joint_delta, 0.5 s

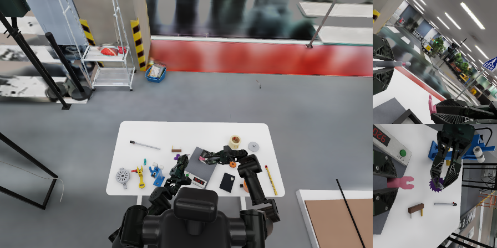R joints -20 -30 16 -91 -4 11 75, 469 -93 138, 10 87 -48, 99 -8 7, 15. L joints 6 23 -36 -116 -33 20 10, 482 32 154, 93 -35 -9, -30 -62 -72, 11. Camera -109 45 1399, 56 -1 -83, 2 -100 2

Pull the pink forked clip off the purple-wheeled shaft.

R525425492446538598506485 L471525497359463705288489
